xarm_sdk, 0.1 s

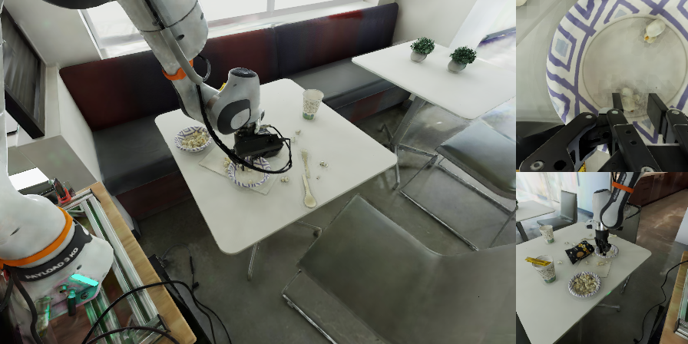R 532 18 26, 0 -1 -100, -94 34 0, 31. Camera 176 -430 646, 44 49 -75, 75 -67 1
arm.set_servo_cartesian([532.0, 18.2, 25.9, -180.0, -0.4, -109.9])
arm.set_gripper_position(295)

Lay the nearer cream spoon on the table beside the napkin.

arm.set_gripper_position(287)
